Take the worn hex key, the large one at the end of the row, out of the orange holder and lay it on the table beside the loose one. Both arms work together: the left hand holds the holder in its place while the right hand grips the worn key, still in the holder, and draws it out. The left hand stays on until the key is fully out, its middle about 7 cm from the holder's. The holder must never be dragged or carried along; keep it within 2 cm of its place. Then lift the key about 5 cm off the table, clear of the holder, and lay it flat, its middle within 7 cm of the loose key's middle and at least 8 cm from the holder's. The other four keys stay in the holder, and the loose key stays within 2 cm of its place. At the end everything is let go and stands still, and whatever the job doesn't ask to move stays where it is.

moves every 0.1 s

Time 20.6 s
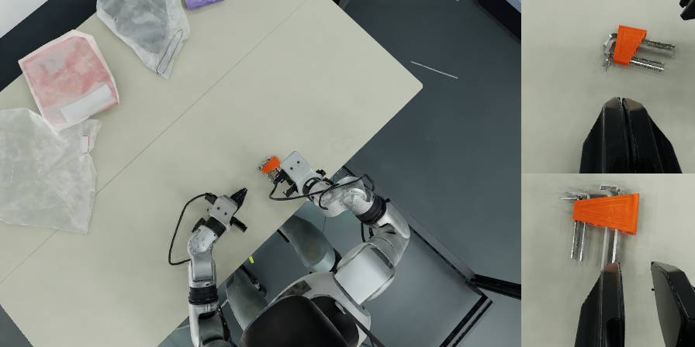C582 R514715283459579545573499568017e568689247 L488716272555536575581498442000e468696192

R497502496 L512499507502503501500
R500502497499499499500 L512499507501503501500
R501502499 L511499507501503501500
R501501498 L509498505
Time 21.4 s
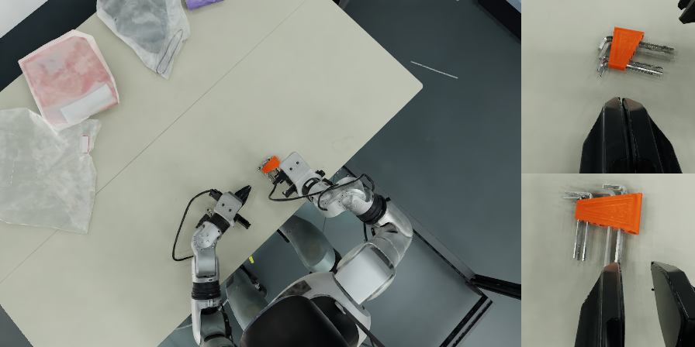C582 R514715283459579545573499569017e569688247 L491717273556537574580498440000e469696194

R500501498 L506496502
L504497502
L503497501
L502499501
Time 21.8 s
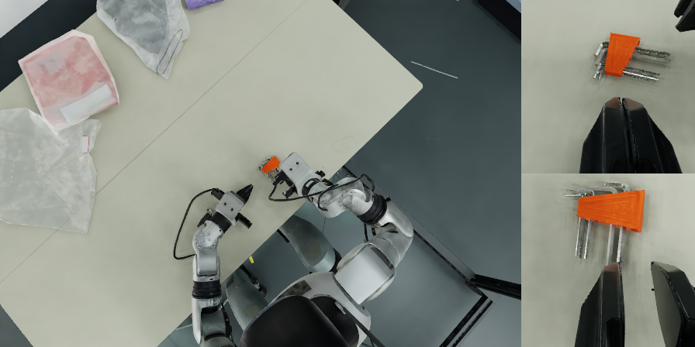C582 R514715282459580544573500569017e569687247 L492716274557536574579499439000e469696195

hold
hold
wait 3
R502505498 L508497512
R504510496 L516494523
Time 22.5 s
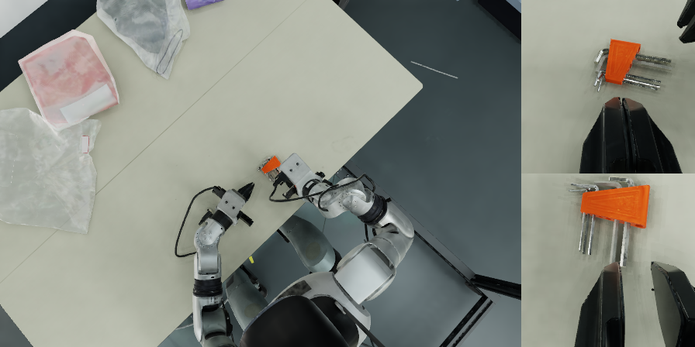C582 R514717281458580543572501569017e570688246 L494715277557535574579500439000e470696197

R505509498 L515496520
R503508500 L511508516
R502508500 L510513514
R502509500 L512512516
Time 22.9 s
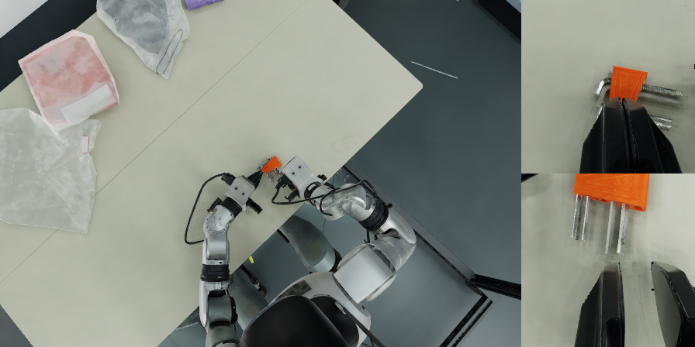C582 R516720280459580543572501569017e571688243 L498716283557535574579499439000e473694204

R501507500 L508510511
R500505501502501500500 L504511506
R499505501 L502512502
R500504501 L502511502
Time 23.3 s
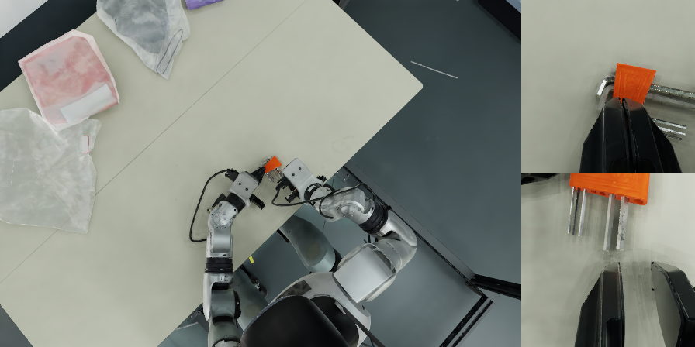C582 R516722280459580544572500569017e571688241 L500720286556536574580499440000e475693207

R500504501 L502507501
R501504501 L500506500
R501504501 L499507498
R501504500 L500508497
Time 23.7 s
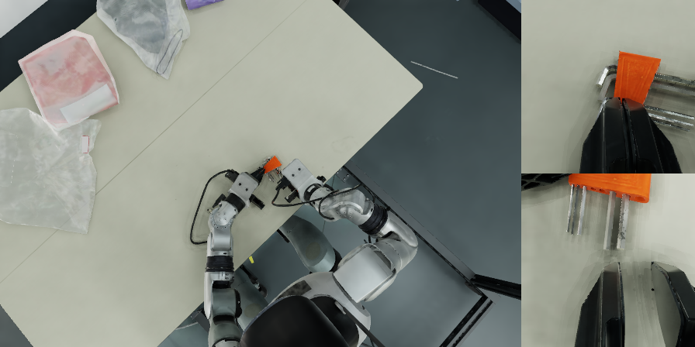C582 R516723280459580544572500569017e572688241 L499722286556536574580500440000e475693207

R501504500 L500507497
R501503500e503497500 L501505497
R501502501e503497501 L501504497
R501502500 L501504497
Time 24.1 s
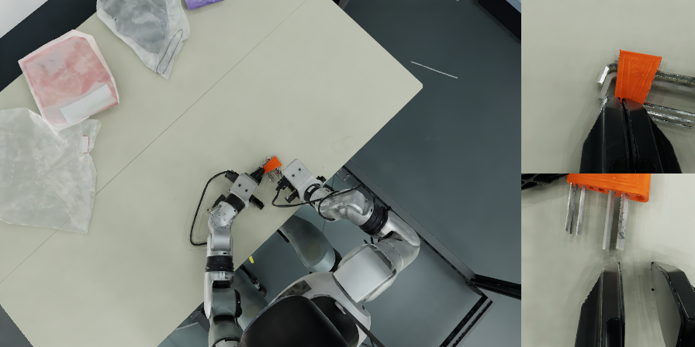C582 R516723280458579545573499569017e572688241 L499722286556535575580501440000e475693207

R501502500 L501504497
R502502500 L501504497
R502502500 L501505497
R501502499 L501504498
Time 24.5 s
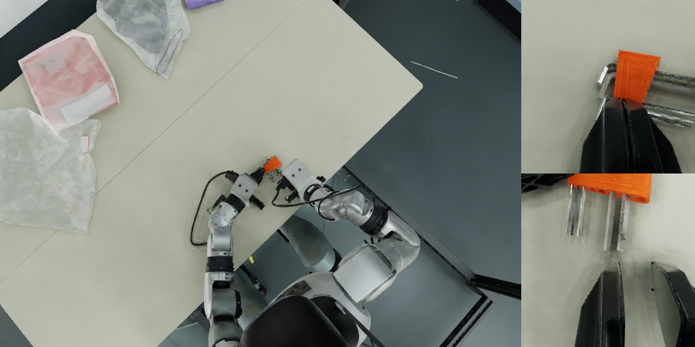C582 R515723280458579545573500569016e572688241 L499722285556535575580501440000e475693207

R501502499 L500504498
R501502499 L500504498
L500504498
L500503499
L500503499
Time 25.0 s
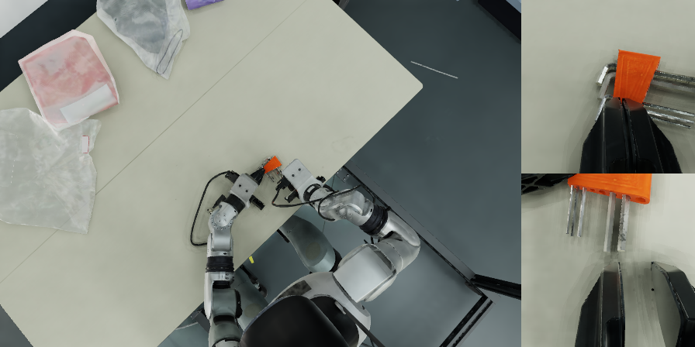C582 R515723280458579545573500568016e572688241 L499722285556535575580501440000e475693207

L500503499
R501499501 L499505498
R501497502 L497508497
R498498506 L498508497
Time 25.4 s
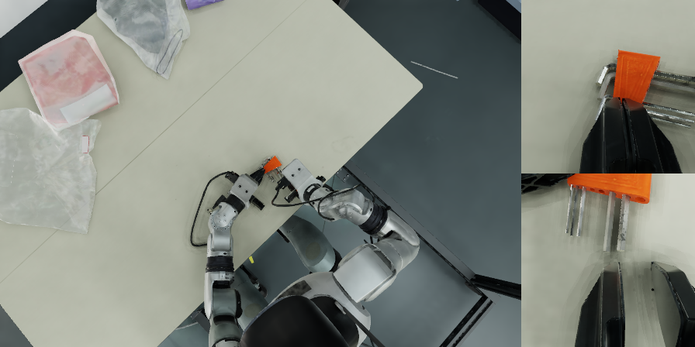C582 R515723280459580544573499569016e572688242 L499722285557533575580501439000e475693207

R495498511 L498507497
R492498515 L497507497
R490498515 L497507497
R489498514 L497507497
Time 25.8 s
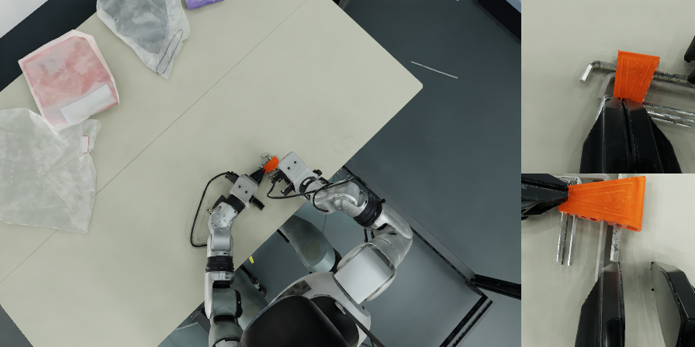C582 R513723285459580545573499568016e569689246 L499722285557533575579501439000e476693207

R489498514 L497506498
R493497509 L498507497
R496496505 L498507497
R499489501 L497507497
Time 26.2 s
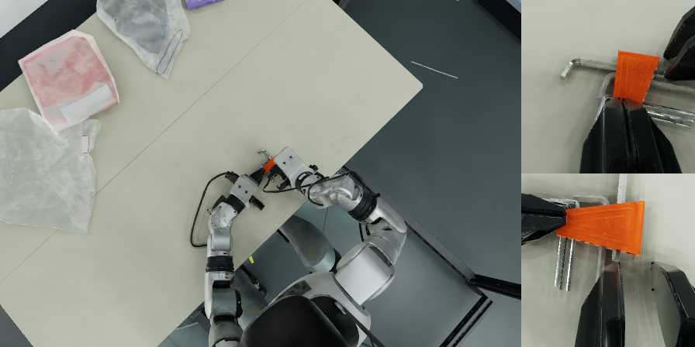C582 R511723287460580544573499568016e566689249 L499722285557533575579501439000e476693207

R499483500 L497507497
R500480509498502500500 L497507497
R499481518496503498500 L497507497
R491488522493505496500 L498507497
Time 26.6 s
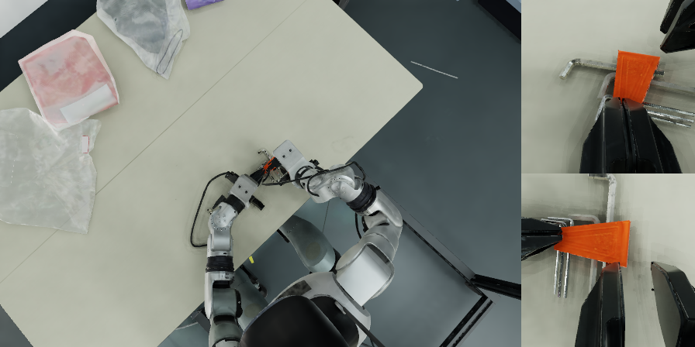C582 R511718291463583543574498567016e563688254 L499722285557533575579501439000e476693207

R483493519492505495500 L498506497
R476498514492505495500e472488530 L497506497
R478500510492504495500e474488524 L498506497
R481500508494504496500 L498506498
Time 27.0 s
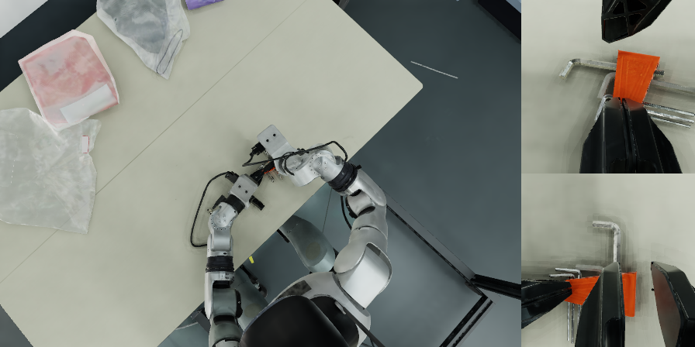C582 R504717296471588538577498563016e554684263 L499722285557533575580501439000e476693207

R486504505495503498500 L498506498
R490508502497503499500 L497507497
R492507502 L497507497
R492504504500502501500 L497507497
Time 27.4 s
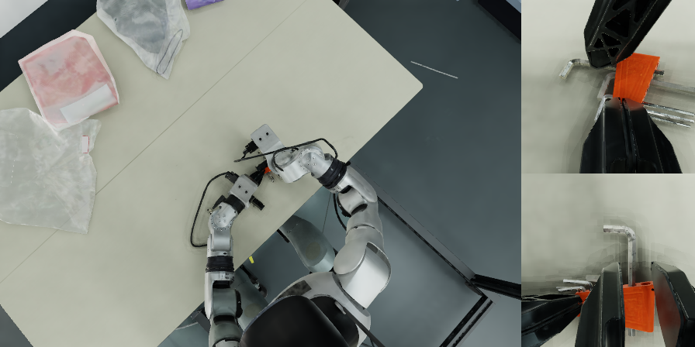C582 R502722295475591533579499561016e550684264 L499722285557533575579501439000e476693207

R493500505 L497507498
R493500505 L498506498
R493500504 L497507497
R493499504 L497507498
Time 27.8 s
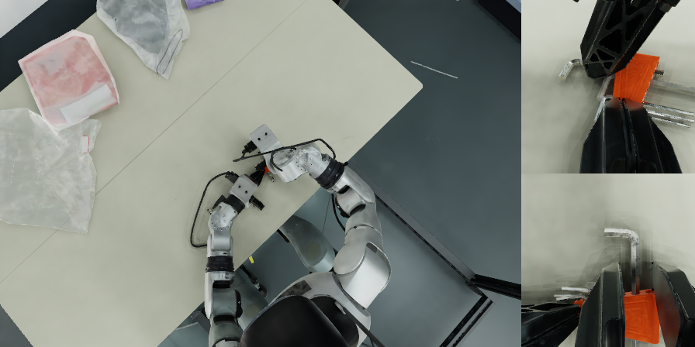C582 R501724296476591533579499561016e549685264 L499722285557533575579501439000e476693207

R495498504 L497506498
R497500502 L497507497
R497499501e495504497 L497507497
R497499501e495504497 L497507498
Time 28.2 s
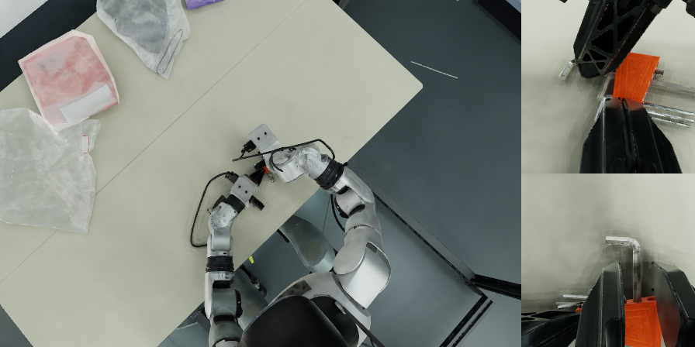C582 R500724296475590534579499561016e549685263 L499722285557533575579501439000e476693207

L498506498
L497507497
L497507497
L497506498
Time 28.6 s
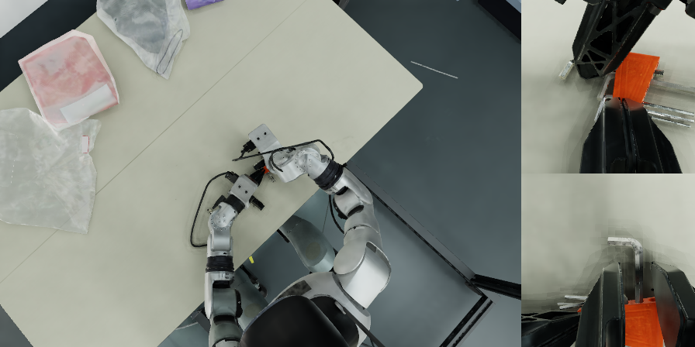C582 R500724296474590534579499561016e548686263 L499722285557533575579501439000e476693207

L497506498
L497507497
R499499501500500500484 L497507497
R499499501500500500484 L497506498
R499499501500500500494 L497507498
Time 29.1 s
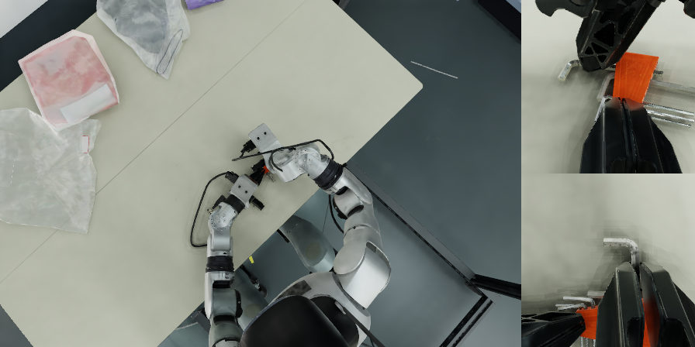C582 R500724296475590535579499561004e548686263 L499722285557533575579501439000e476693207

L497507497
L497507497
L498507498
R498499502 L498506498
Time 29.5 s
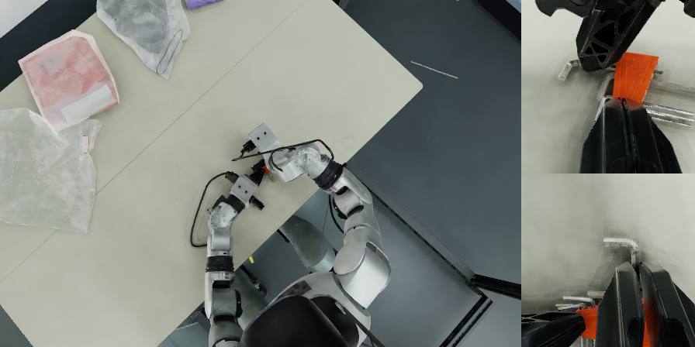C582 R500724296475590534579499561004e548686263 L499722285557533575579501439000e476693207

R497498504 L497507497
R494499508 L497507497
R491499512 L497507498
R488499517 L497507498
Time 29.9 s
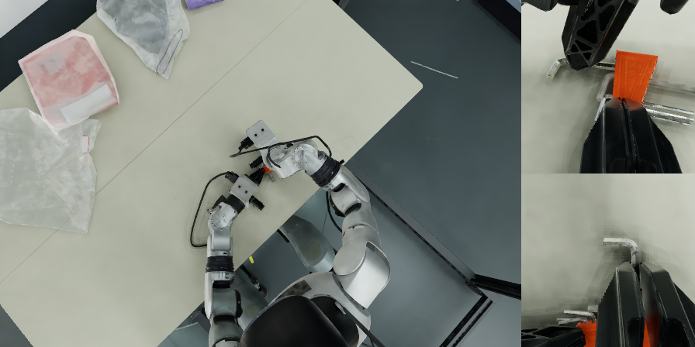C582 R498724299475591534579499561004e546684265 L499722285557533575579501439000e476693207

R486499519 L497507497
R485499521 L497507497
R485499521 L498507498
R500500500 L498507498
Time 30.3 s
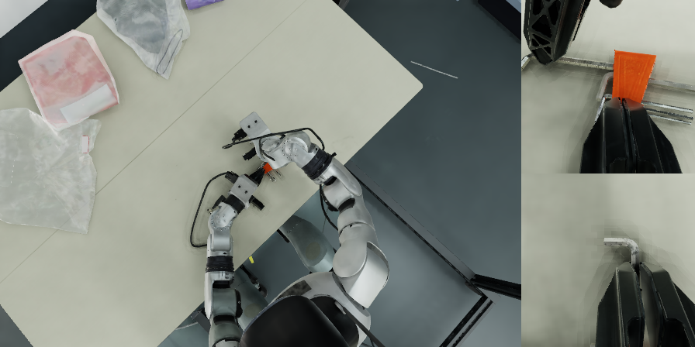C582 R495724304475591534579500561004e541682267 L499722285557533575579501439000e476693207

R500500500 L497507498
R501496496 L497507497
R499498498 L497507497
R498497499 L498506498
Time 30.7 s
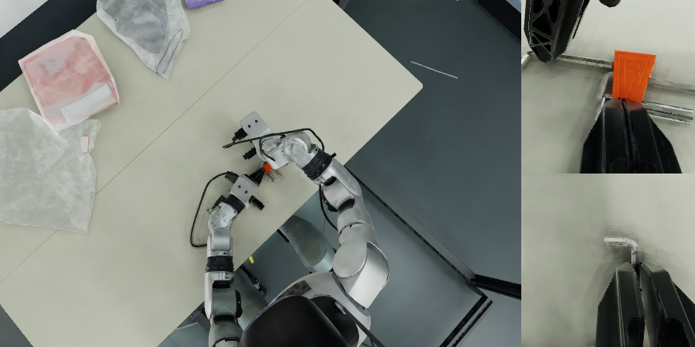C582 R495724304475590535580498560004e541682267 L499722285557533575579501439000e476693207

R497497499 L498506498
R497498499 L497507498
R497498499 L497507498
R497498499 L498507497
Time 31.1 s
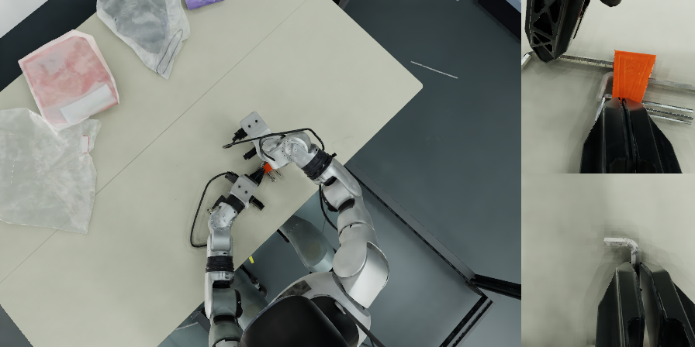C582 R496724304476591535580498560004e541682267 L499722285557532575579501439000e476693207

R497498499 L497507497
R497498500 L497506498
R497498500 L497507498
R498498500 L497507498
